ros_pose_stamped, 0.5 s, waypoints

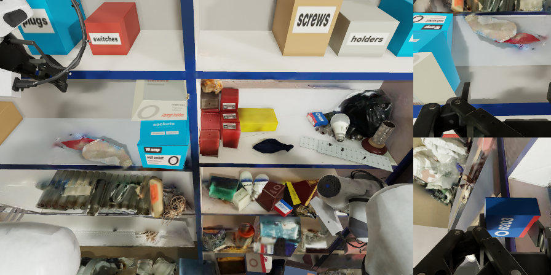R 389 -559 175, 20 -62 -75, 95 31 0, 51. L 349 365 736, 47 2 -88, 0 100 2, 88. Camera -110 -2 1035, 72 2 -69, 2 -100 0
right_pose: {position: {x: 0.3888, y: -0.5588, z: 0.1749}, orientation: {x: 0.550, y: 0.758, z: -0.205, w: 0.284}}
right_gripper: {position: 0.0510}
left_pose: {position: {x: 0.3492, y: 0.3652, z: 0.7358}, orientation: {x: 0.003, y: 0.971, z: 0.010, w: 0.240}}
left_gripper: {position: 0.0884}

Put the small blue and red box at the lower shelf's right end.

right_pose: {position: {x: 0.4388, y: -0.5808, z: 0.1015}, orientation: {x: 0.492, y: 0.802, z: -0.177, w: 0.289}}
right_gripper: {position: 0.0110}
left_pose: {position: {x: 0.3492, y: 0.3652, z: 0.7358}, orientation: {x: 0.003, y: 0.971, z: 0.010, w: 0.241}}
